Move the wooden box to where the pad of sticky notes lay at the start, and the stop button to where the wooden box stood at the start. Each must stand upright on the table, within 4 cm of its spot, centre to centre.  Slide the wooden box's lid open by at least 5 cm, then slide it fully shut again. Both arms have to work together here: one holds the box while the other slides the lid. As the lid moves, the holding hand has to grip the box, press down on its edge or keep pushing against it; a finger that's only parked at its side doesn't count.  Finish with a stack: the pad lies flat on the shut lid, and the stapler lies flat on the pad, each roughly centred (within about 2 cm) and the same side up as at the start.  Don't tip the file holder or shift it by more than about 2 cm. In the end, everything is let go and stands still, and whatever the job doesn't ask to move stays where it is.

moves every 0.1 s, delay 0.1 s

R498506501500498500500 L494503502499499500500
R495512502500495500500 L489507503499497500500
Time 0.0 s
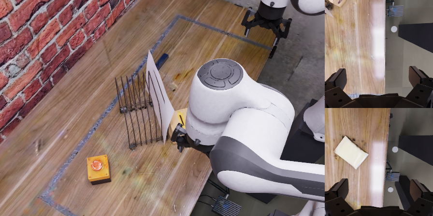C557 R579674431501600499589498455085e683587379 L520671325500600499588500452085e623587269

R490526505500490500500 L476514507497494500500
R486539507500485500500 L465522510495491500500
R486544507500484499500 L462524510494491500500
R485548507500483499500 L458527511493490500500
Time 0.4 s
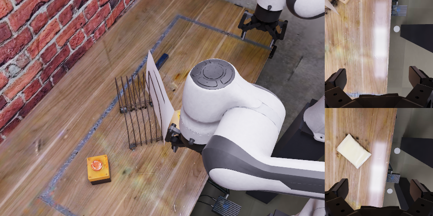C557 R576680433500600499594500465085e679585381 L514674327498600498590501457085e617585273

R484549508500482499500 L455528512493490500500
R484550509500481499500 L453528513493489500500
R488538507500486499500 L464521510494492499500
R488539507500486499500 L463522510494492499500
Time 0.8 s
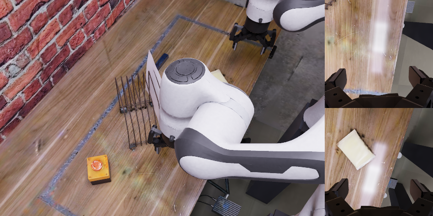C557 R572692435500600499598499480085e670582387 L503681330499600492594499466085e604581281

R486541508500485500500 L461523511494491500500
R485546508500482500500 L456525512494490501500
R489537506500486499500 L466521510495492501500
R489540507500486499500 L464523511495492500500
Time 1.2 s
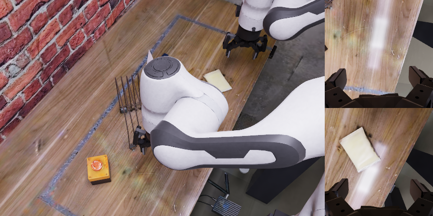C557 R568702436500600499600500493085e661580392 L494686333499599488596498473085e592580287

R486541508500484500500 L461524511495491500500
R484545509500482500500 L456526512495490501500
R488536508500486499500 L465522510496492501500
R486539508500486499500 L463524511495492500500
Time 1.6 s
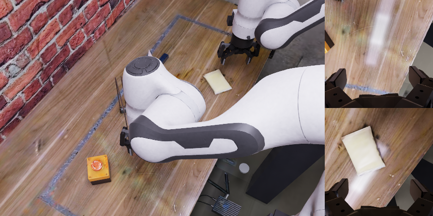C557 R565712438500600499600500507085e651580397 L484692335500599484598497482085e580581293

R483541509500485499500 L461525512495491500500
R480545510500483500500 L456527514494490501500
R484537508500487500500 L466522511495492500500
R484538508500487499500 L465524511495492500500
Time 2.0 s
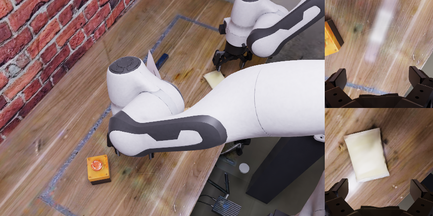C557 R562722440500600500598500521085e639581402 L475698338500598480599498489085e569584298

R483539508500487500500 L464525511495491499500
R482542508500485500500 L459526511494489499500
R485534506499489500500 L468521508494492499500
R488529505499491500500 L466523508494491499500
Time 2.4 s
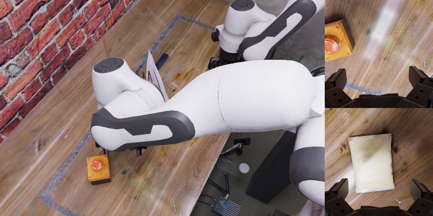C557 R559731442500600500594500533085e629584406 L465704341501597477600498497085e558589302

R489523503499493500500 L464524509493490499500
R489519503500493500500 L460525510493489499500
R491515501500495500500 L467521509494492499500
R493512501500497501500 L469521508494493500500
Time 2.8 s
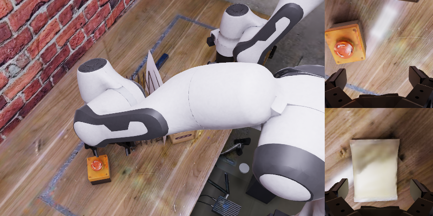C557 R557736443501600500592499538085e623586408 L456709344503596474600498506085e548596307

R495509500 L472519507494493500500
R496507500 L474516506494493500500
R496506500 L477514506494494499500
R497506499 L480513505494495499500
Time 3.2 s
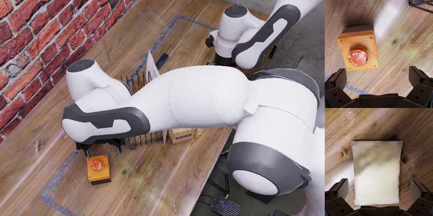C557 R556736443500600500592499539085e622587409 L450714346504596471599499512085e541603310

R497506499 L482512504495496500500
R497506499 L487509502496497500500
R497506499 L489508501496497500500
R497506499 L491507500496497500500
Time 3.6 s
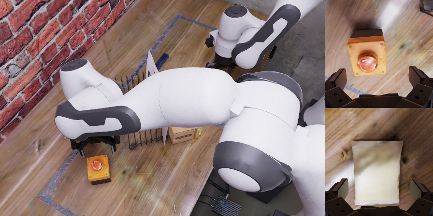C557 R556737443500600500592500539085e622587409 L446716348505595470599499514085e538607313

R498506500 L490507500496496500500
R498505500 L490507501496496499500
R499503501 L491507501496497499500
L493506501496498499500
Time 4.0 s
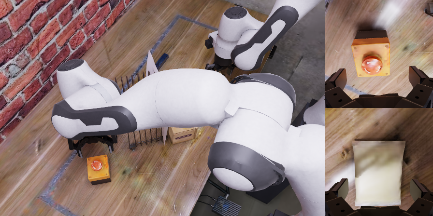C557 R556738443500600500592500540085e621587409 L444717348506595469599499517085e536609314

L495506500497498500500
L497504499497498500500
L498503499497499500500
L499503498497499500500
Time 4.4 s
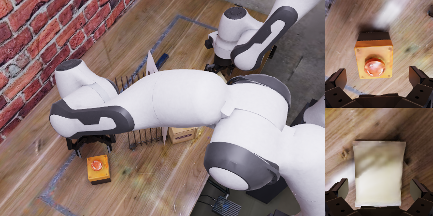C557 R556738443500600500592500540085e620588409 L443718348506595468598500517085e535611314

L499503498497499499500
L499503498497499499500
L499503498497499499500
L499503498497499500500
L499503498
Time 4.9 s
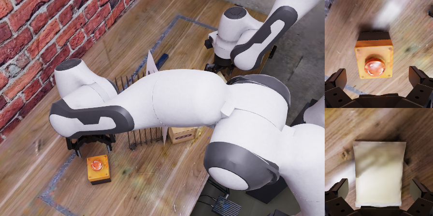C557 R556738443500600500592500540085e620588409 L443717348506595468598499517085e535611314

L499503499
L499503499
L499502499
L499502499
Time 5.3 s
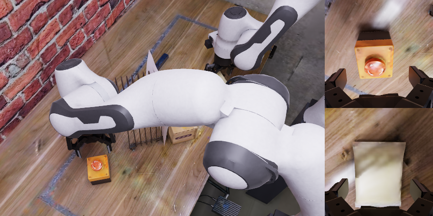C557 R556738443500600500592500540085e620588409 L443718348506594467598500518085e535612315

hold
hold
hold
hold
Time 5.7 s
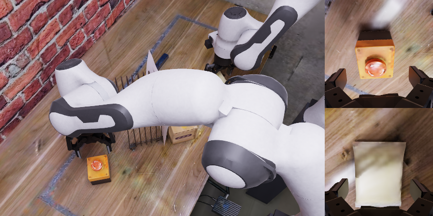C557 R556738443500600500592500540085e620588409 L443718348506594466598500518085e534613316

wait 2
R499503500 L500507498
R498507501 L500514496
R498510501 L500525493
R498511501 L499531492501499500500
R499511501 L498533492
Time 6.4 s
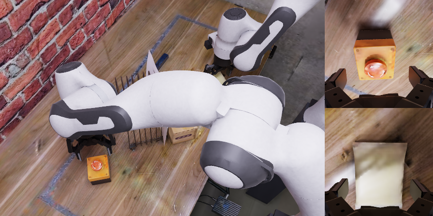C557 R555740443500600500592500540085e619589410 L443723346508593465598499519085e533614316

R499508501 L498527494
R499507501 L499522495
R499506500 L499517496
R499506500 L500515496503500502500
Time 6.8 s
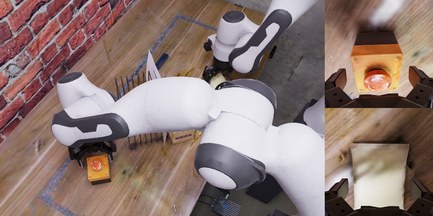C557 R555742443500600500592500540085e616590411 L442730344509593464598499519085e531617316

R499506500 L500513496503500502500
R499505500 L501511497
R499505500 L501511497
R500505500 L501511497
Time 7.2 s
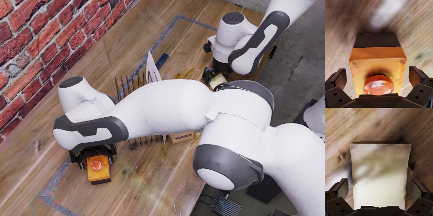C557 R555744443500600500592500540085e615591411 L443733344508593464598499520085e531618316

R500506500 L501512496
R500505500 L501510497
R499503500 L500508498
R499502501 L500506499
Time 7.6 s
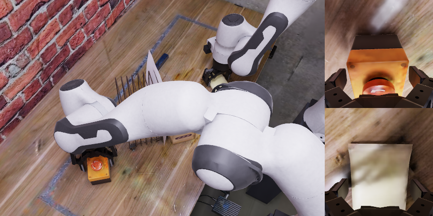C557 R555746443500600500592500540085e614591412 L443735343509593464598499520085e530619316

L500504499
L500503499
L500503499
L500503499
L500503499
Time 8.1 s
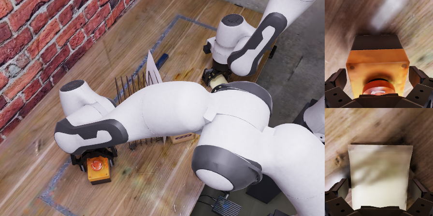C557 R555746443500600500592500540085e614592412 L442735343508593465598499520085e530619316

L501502499
L502501499
L503498500
L503497501
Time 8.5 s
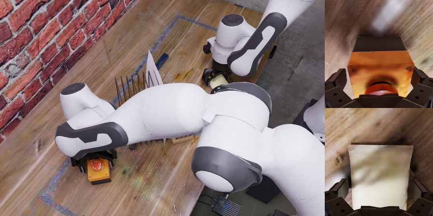C557 R555746443500600500592500540085e614592412 L442737342507594466598500520085e530619316

L503496502
L503496502
R500500500500500500460 L503496502500500500460
R500500500500500500460 L503496501500500500460
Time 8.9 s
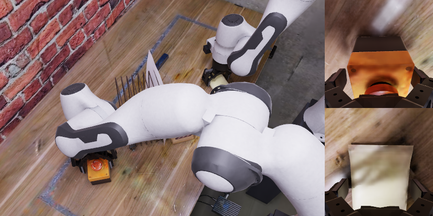C557 R555746443500600500592500540081e614592412 L442737342507594466598500520083e530618316

R500500500500500500460 L502497501500500500460
R501500499500500499460 L502498500500500500460
R501500499500500499460 L502499500500500500460
R501500499500500499460 L502499500500500500460
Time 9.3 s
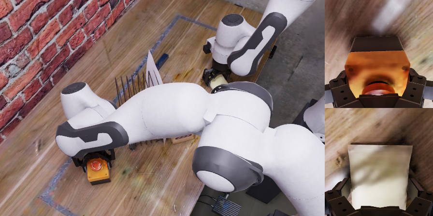C557 R555746443500600500592500540078e614592412 L442736343507594466598500520065e530618316

L501499500500500500460
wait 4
R501494499 L502492500
R501488499 L501485500
R506479510 L501478500
R513471521 L501473500
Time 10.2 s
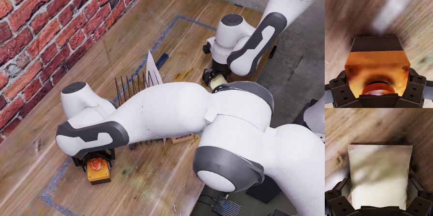C557 R555745444501600500592500540078e615591412 L442734343506594467598501520065e531617315

R520472534 L502477499
R526477542 L504484498
R528484543 L505491498499500497490
R529489542 L506495498499500497490
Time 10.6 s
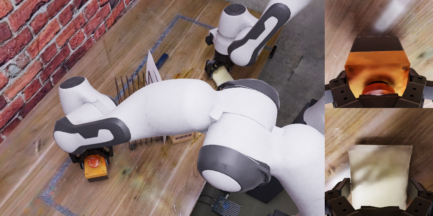C557 R560740454500600500592500539078e618590414 L442730343505594467598502520065e532615315

R528492540 L505496498499501497490
R526492538 L504496498499501497490
R523494537 L503495499
R521496534 L503495499
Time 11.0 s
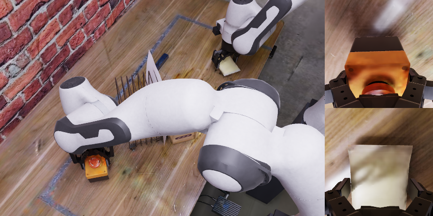C557 R568740466501600501592499540078e621589417 L442730343505594467598502520065e532615315

R518497530 L503495499
R514499525 L503495498
R509500517 L503495498
R505505511 L503495498
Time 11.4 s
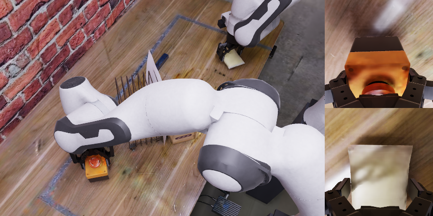C557 R572740474501600501592499540078e622590420 L442730343505594467598502520065e532615315

R503508506 L503495498
R502510505 L503495498
R502510505 L502495499
R501509506 L500496500
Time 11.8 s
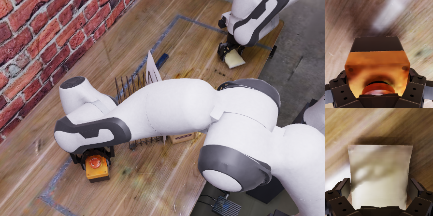C557 R574742475502600500592498540078e621591422 L443729342506594466598500519065e533614315

R500508506 L499497501
R499508506 L499498501
R498508505501500503490
R497506504501500503490
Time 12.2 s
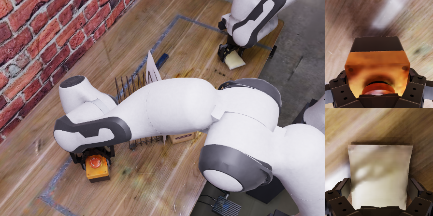C557 R574745476502600499592498540078e619592423 L443729342506594466598500519065e533614315

R497503504
R497501504
R498501503 L498500501
R498501503 L498500501
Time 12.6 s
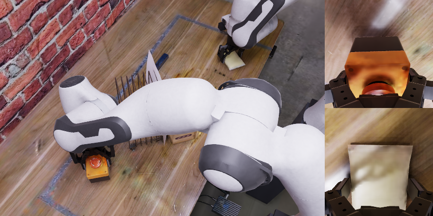C557 R574745476502600500592498540078e619593424 L443729342507594466598500519065e533614315

R498501503 L498500501
R498501503 L498500501
R498501503 L499501502
R499501503 L499501502
L499501502
